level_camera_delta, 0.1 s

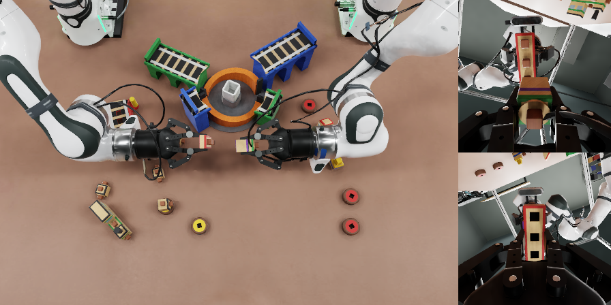R -81 822 316, 100 0 3, -2 -35 94, 31. L 29 810 301, -100 0 -5, 5 31 -95, 32. Camera 1059, -1 94 33, 100 1 0

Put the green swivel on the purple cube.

R504497493498500499469 L491508510503503499468
